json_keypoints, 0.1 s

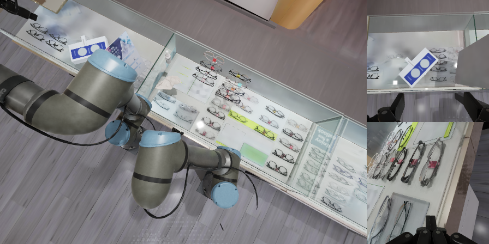R 172 39 47, 64 -41 -65, -77 -34 -55, 1. L 232 710 656, 34 0 -94, 0 -100 0, 88. Camera 82 -25 1207, 14 8 -99, 49 -87 0
{"right": {"points": [95.3, 88.0, 124.6, 180.3, 42.8, 52.3, 164.0, 35.7, 40.7]}, "left": {"points": [191.5, 710.3, 768.4, 232.5, 656.6, 655.6, 232.1, 764.2, 655.5]}}

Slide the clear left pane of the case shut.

{"right": {"points": [92.4, 87.4, 124.3, 177.8, 42.2, 52.3, 161.5, 34.9, 40.7]}, "left": {"points": [191.7, 710.4, 768.5, 232.5, 656.5, 655.7, 232.1, 764.1, 655.5]}}
